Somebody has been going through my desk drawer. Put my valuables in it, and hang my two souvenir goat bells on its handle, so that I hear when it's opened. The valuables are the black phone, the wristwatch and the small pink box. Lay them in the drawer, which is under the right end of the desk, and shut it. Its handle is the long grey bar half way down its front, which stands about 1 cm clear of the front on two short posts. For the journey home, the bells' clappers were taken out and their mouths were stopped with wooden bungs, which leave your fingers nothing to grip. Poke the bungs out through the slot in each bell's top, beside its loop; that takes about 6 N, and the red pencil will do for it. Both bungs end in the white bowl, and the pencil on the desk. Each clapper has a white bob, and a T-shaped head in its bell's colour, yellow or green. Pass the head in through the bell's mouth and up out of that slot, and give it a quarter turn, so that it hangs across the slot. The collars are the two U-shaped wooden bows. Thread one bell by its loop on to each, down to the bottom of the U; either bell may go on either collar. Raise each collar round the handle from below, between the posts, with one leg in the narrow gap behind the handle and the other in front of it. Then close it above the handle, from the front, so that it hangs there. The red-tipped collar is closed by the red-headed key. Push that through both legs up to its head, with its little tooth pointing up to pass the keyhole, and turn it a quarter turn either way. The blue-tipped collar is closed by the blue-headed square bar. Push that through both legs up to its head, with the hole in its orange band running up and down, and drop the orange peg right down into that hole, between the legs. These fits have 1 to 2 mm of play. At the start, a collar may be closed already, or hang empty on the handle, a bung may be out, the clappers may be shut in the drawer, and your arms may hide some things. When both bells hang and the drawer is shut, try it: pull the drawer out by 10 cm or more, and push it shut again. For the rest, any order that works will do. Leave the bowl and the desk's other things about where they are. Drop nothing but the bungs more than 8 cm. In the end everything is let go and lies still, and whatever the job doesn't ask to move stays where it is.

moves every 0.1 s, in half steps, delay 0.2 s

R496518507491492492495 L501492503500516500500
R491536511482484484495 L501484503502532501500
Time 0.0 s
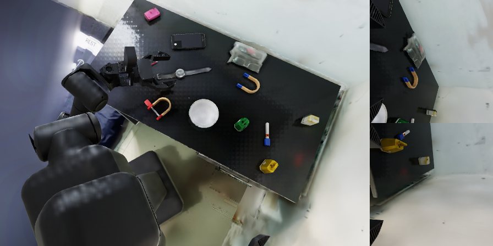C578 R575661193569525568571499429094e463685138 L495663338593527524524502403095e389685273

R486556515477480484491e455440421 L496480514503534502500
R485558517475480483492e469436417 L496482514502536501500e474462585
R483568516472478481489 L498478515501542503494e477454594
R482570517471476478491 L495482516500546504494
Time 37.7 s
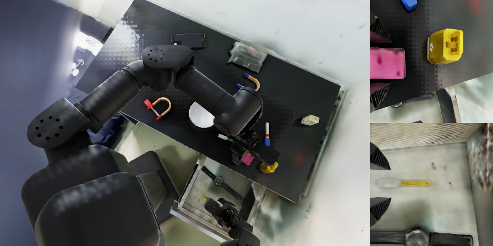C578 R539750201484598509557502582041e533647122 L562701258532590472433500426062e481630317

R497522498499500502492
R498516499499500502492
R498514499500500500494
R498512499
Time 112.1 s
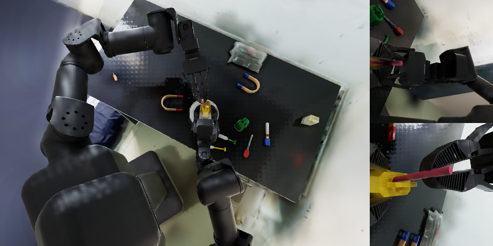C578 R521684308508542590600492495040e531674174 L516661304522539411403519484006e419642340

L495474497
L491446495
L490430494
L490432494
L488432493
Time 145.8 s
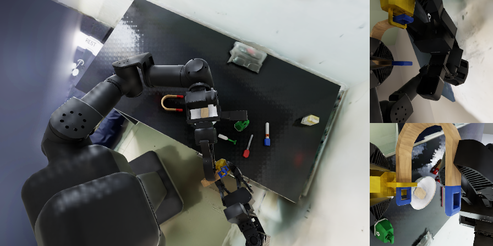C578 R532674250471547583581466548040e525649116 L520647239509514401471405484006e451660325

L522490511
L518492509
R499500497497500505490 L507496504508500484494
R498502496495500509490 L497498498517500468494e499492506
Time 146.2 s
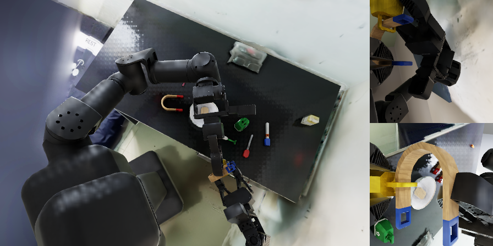C578 R532674250471547583581466548040e525649116 L525645242509514401471406484006e455656326

R499500497495500509490 L491492495517500464494e492492509
R499500497495500509490 L492496498521500461494
R499502497495500509490 L491498495520500463494
R499502497495500509490 L491498495520500463494
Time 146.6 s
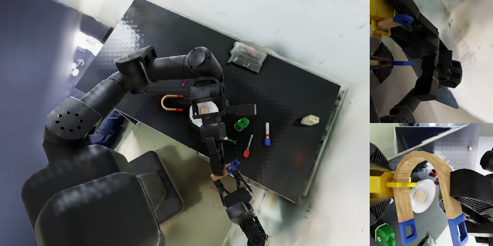C578 R531674249468548581583472549040e526649117 L525646242513524404453416472006e455656326

R498502499494500510490 L491500495520500463494e486502508
R498502499494502510490 L491500495519500462494e478498512
R499502497495502509490 L492504498521500461494
R498502496493500507490 L491504495521500461494
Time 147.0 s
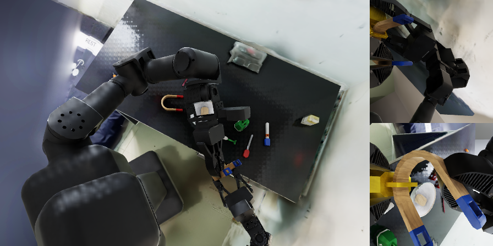C578 R530674249464549579584480550040e527650118 L524647241521534408433437461006e454658325

R498500496493500507490 L491502495520500463494e478506505
R497500498495500509490 L493504496520502463494e466496517
R497500498495500509490 L495510497523500462494
R499502497494500510490 L493510493522500464494
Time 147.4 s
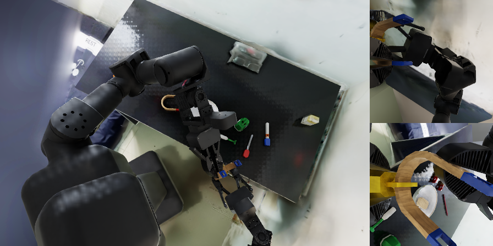C578 R529674248461550577585488550040e528650119 L524648241532541415420464453006e450660326

R498502496494500510490 L493508496520502463494e452492520
R498502496495502509490 L495508497520502463494e446488523
L493510496513502480494
L493504493
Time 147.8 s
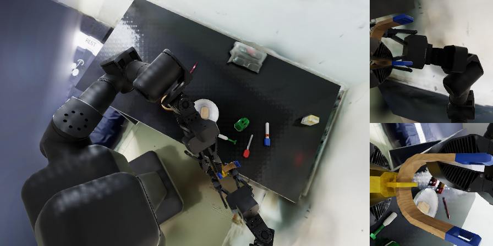C578 R528674247458550576586496551040e529651120 L524650241544543422414495449006e443660329

hold
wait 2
R502500501500500500525
R502500501500500500525
R500500500500500500522
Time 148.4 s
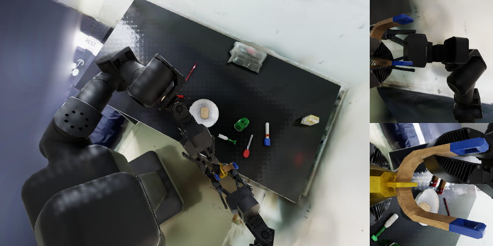C578 R528675247458550575586497550040e529651120 L523651241546544423414502450006e439659330

R501502498499500502510
hold
hold
hold
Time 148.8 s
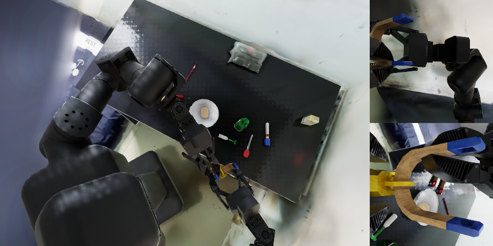C578 R528674247457550575586497551062e529650120 L523651241546544423414502450006e439659330

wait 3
R516480470
R534460441
R560462429
R569470430
R585488449497506498500 L493506496
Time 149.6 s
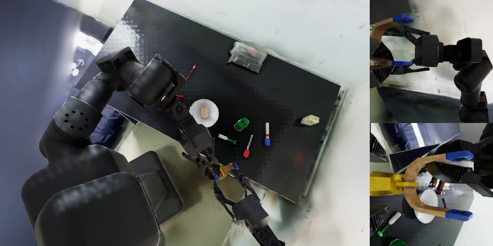C578 R533669239456550575586498551062e527644115 L523651241546543423414502450006e439659330

R596502470497512498500e503512507 L484512492502502501494
R595524525494526499494e518558539 L472524485501504503494
R591542570491536499494 L465532481501506503494
R578544590491536499490 L456546476500508504494
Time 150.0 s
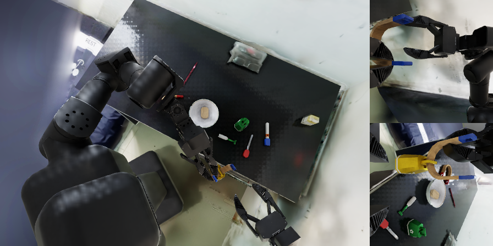C578 R550668232462552577589499545062e527639113 L521652240545544422413502450006e437660330

R582546592491540499492 L451554472500506504494
R579548593491540499489 L456568480500500504494
R579550593489538498492 L467574489501494503494
R580550591489538498489 L471582494500488504494
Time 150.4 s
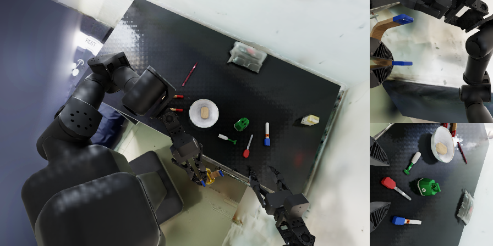C578 R569679249486558580599500516052e534653130 L513661236543545421412501453006e428662330

R580548591491538499492e517544630 L475584494498486503494
R545528553494522501494e505528580 L477586495498486503494
R507508519 L476584497498484503494
R506500499 L482580498497476505494
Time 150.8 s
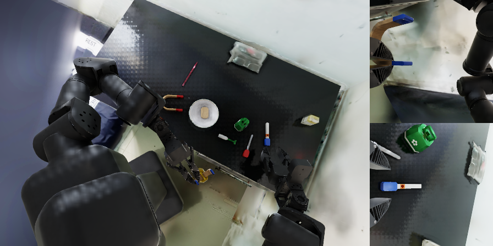C578 R585689267508564577599500490042e539662152 L509677235550545426417502445006e412663328

R503498499 L486580501499472506494
L488574500498468503494
L493572500498464503494
L492564498497470505494
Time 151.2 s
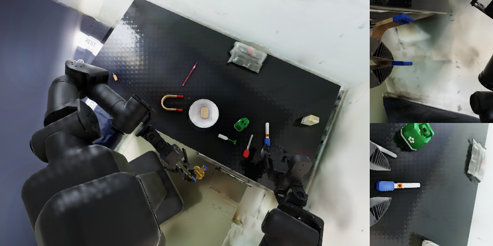C578 R585689268508564576599500489040e539663155 L508692237564544437429502429006e400664323

L493552496497474505494
L495530497498486503494
L493510493
hold
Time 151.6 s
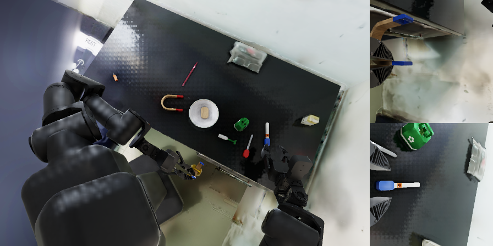C578 R585689268509564576599500488040e539663155 L508703238575545452446501416006e393667317

hold
hold
hold
hold
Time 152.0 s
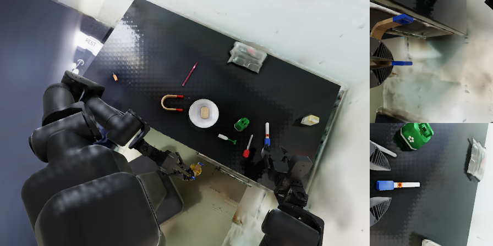C578 R585689268509564576599500488040e539663155 L507704237575545452446500416006e392667316

hold
hold
hold
hold
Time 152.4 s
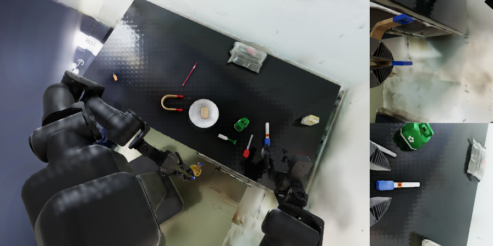C578 R585689268509564576599500488040e539663155 L507704237575545452446500416006e392667316

hold
hold
hold
R503518507
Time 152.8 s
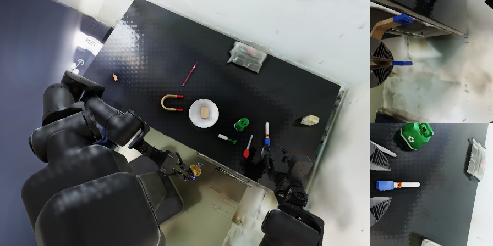C578 R585689268509564576599500488040e539663155 L507704237575545452446500416006e392667316

R505532515
R500530512
R499526509
R503526511
R499528509
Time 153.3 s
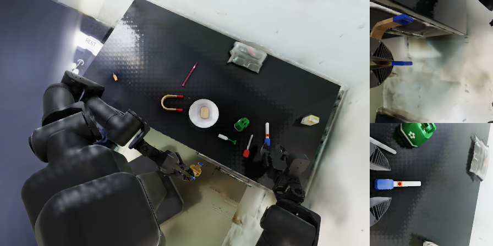C578 R586693270509564576599500488040e538664156 L507704237575545452446500416006e392667316

R499522506499498502495
R499518506500498500495
R499516506
R499516506
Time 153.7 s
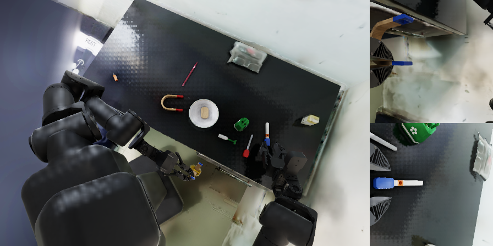C578 R587697271509564576599500489038e538665157 L507704237575545452446500416006e392667316

R499516506499500502494
R499514506499500502494
R500512504500500500495
R499508502500500500489
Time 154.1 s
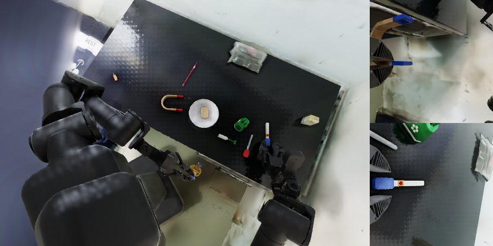C578 R587699272509564576599500489034e538666158 L507704237575545452446500416006e392667316

R497506501499500502490
R497506501499500502493
R499504502
R497504501
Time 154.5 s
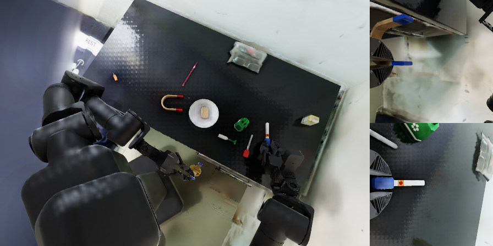C578 R587700273509564576599499489024e538666158 L507704237575545452446500416006e392667316

R497504501
R497504501
R497504501500500500477
R497504501500500500477
R497502501500498500483
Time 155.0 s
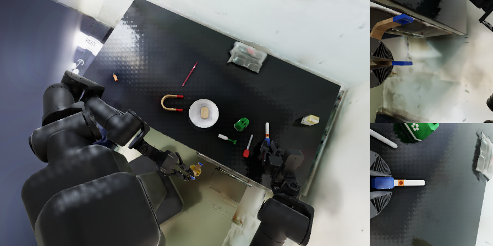C578 R587700273509564576599499489020e538666158 L507704237575545452446500416006e392667316

R497502501499498502483
R498504499499500502483
R500504500
R497504501
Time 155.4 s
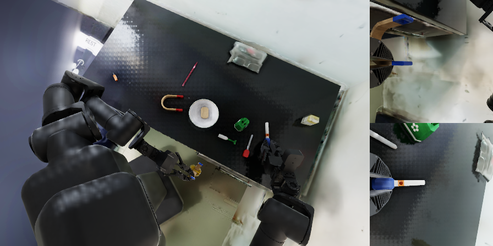C578 R587700273509564576599499489017e538666158 L507704237575545452446500416006e392667316

R497504501
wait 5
L502500497e495504492
L506498490498500496494e486516473
L509494485495498492494e471528444
L509504489494496494494e457532422
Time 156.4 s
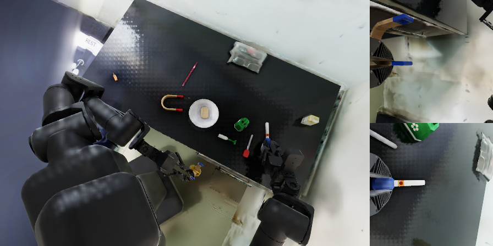C578 R587700273509564576599500489017e538666159 L508704237575545452446500416006e391669314

L505516496497492498494e450530406
L499528509499488502494e447520399
L491538515500488507494e449508403
L486540519501490510494e459500418
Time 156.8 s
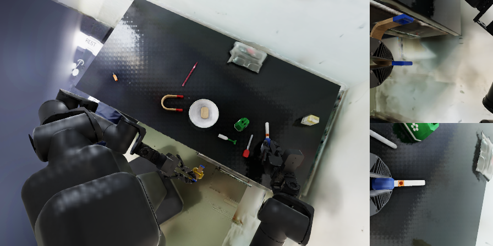C578 R587700273509564576599500489017e538666159 L509705235578541453448501414006e384674299

L486528515500492507494e473496448
L493514507e489496479
hold
hold
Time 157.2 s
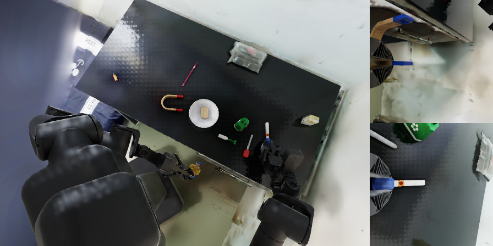C578 R587700273509564576599500489017e538666159 L507711238579545458453500412006e376675285

hold
hold
R498474499 L511534502
R498446499 L520570503500496500494
R502416504509498489490 L521590501
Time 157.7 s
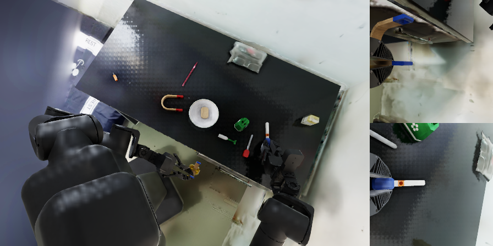C578 R587700273508565576599500489017e538666158 L507712238579544458454500411006e377675284

R503406507517496480490 L521588496501496503494
R480412495528492470490 L522588499502494501494
R462412486537488459490 L523586497
R429446459530486467490 L520588498499496502494
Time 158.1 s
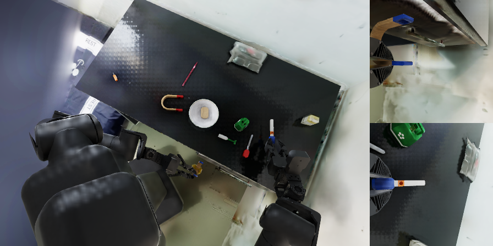C578 R586685273512558581599493491017e537664154 L512729238581545461457500410006e381679281

R404470439521484478490 L523586500500494500494
R397496427512484488490 L526576495
R399512424507486497490e424492402 L530564493502498501494
R403522422502490504490e422484410 L541540487
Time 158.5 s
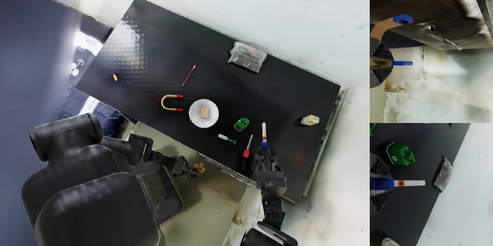C578 R571676264513538592597474497017e526667134 L517746238582545464460500408006e388685276

R406526419498492508490 L548524480
R423524427495496509490 L548506480
R436522435496500510490 L542502481
R444520438496502510490 L539498482
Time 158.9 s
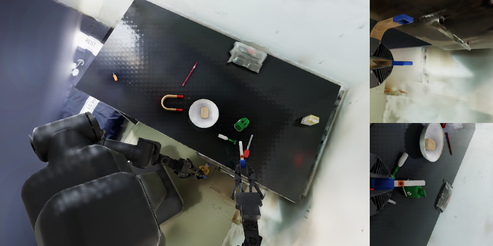C578 R551681248505538593598478504017e510662115 L525754235582545465461500408006e397689273

R447522437494502510490 L538498484e538512511
R451520439494504510490e420476463 L538498484e539510517
R453520438495506511490e408480470 L537498483
R457532422492516516490 L534496483
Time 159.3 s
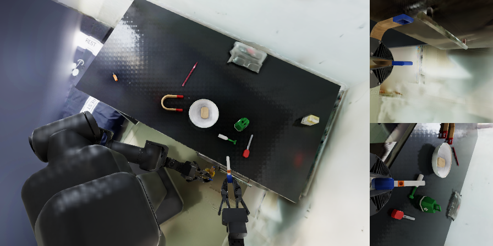C578 R540686235503541591599487503017e496654104 L532754232582545466461500408006e405692272

R458546404489526519490 L533496485
R471566402485532517490 L529496487e532506513
R483578410484534514490 L526496488e532504520
R493592428483532508490 L513498494
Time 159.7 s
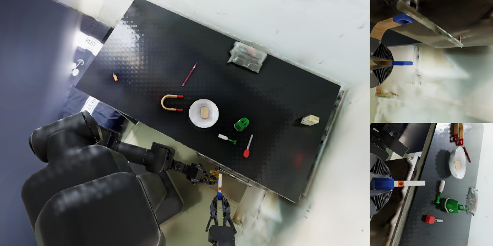C578 R532695218511548587599499488017e473648099 L539753229582545465461500408006e411693272

R496606441482530506490 L504500498
R495600466486522503490
R496592483490516501490 Le509500520
R504568505497508498490 Le509498524
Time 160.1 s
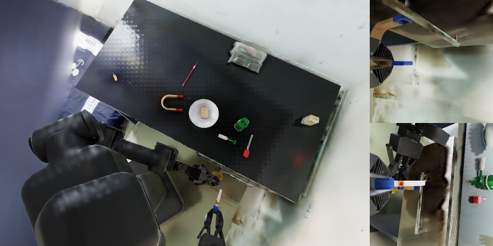C578 R531716203527560576594501466017e459645101 L542752228582545465461501408006e414694274

R507554516
R508524514
R505504508
R506494506
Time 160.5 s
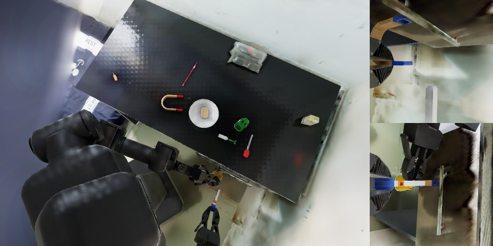C578 R530730203531562572592501460017e460651103 L542752228582545465461500408006e415694276

R507494504
R505496503
R505496503
R504494505
R504494505
R504494505
R505494503
R505494503
R505494503
R505494503
R505494503
R502494504
R502494504
R503496502
R503498502
R503498502
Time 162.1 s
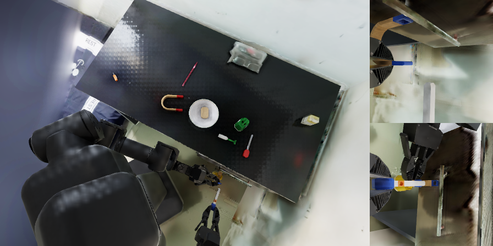C578 R531730203531562572592500461017e460651103 L542753228582545465461500408006e415694276

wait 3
L506494499e494502480
L510488504503500499494e486502447
L508486510503498499494e483500440
L503496511e488500467
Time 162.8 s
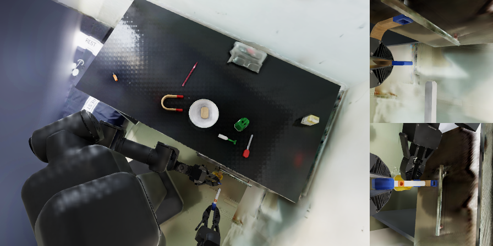C578 R531730203531562572592500461017e460652103 L542752228582545465460502408006e415694274

L499500506
hold
hold
hold
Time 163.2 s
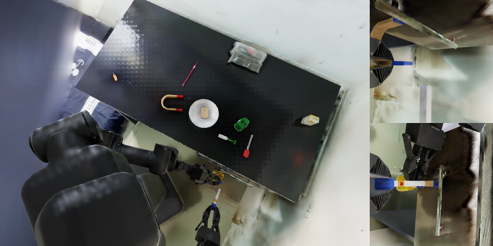C578 R531730204531562572592500461017e461652103 L543751229582546466461502408006e413694268

hold
R501500503 L502496501
R503502507 L502492501
R505504508 L502482501
R505506508 L502476501e502500532
R503506507 L502474501e504500540
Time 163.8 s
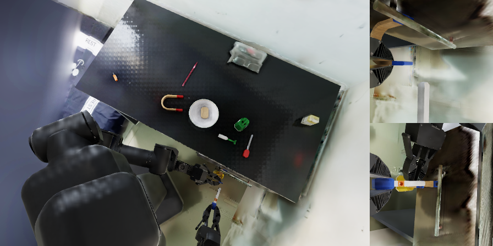C578 R532730204531561573592500461017e461652104 L543750229582546466461502408006e413694268

R502504504 L502476497
R502504504 L501478494
L499488497
L498492499e504498524
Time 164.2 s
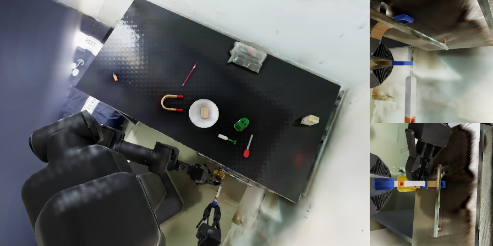C578 R532731206531561573592500461017e462654104 L543745229582546466461502408006e413694273

L498490499e507498528
L501486498
L502484497
L501488498
